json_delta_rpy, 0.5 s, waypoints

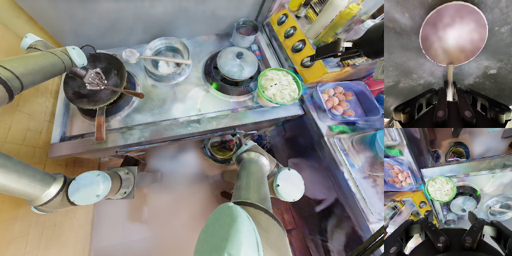R 374 -433 419, 48 -2 -88, -1 100 -2, 88. L 536 482 82, -8 -52 -85, 90 -40 16, 15. Camera 54 -22 740, 31 1 -95, -2 -100 -1

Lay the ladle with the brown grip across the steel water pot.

{"left": {"position": {"x": 9.8, "y": -10.2, "z": 35.0}, "rotation": {"roll": -0.6, "pitch": -0.2, "yaw": -0.3}, "grip": 0.00}}
